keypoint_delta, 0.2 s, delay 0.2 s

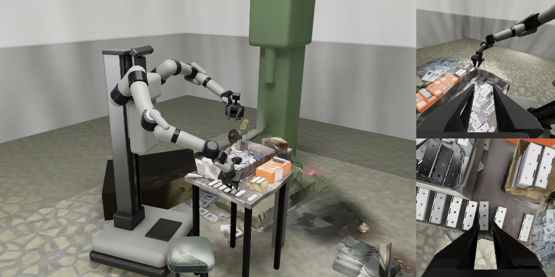R 121 804 1537, 24 91 34, 90 -7 -44, 26. L 130 573 1885, -21 23 -95, -98 -9 19, 36. Camera 832, 0 34 94, 100 0 0

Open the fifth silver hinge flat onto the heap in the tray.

R498505502495500503503500498 L500500500496500501504500499
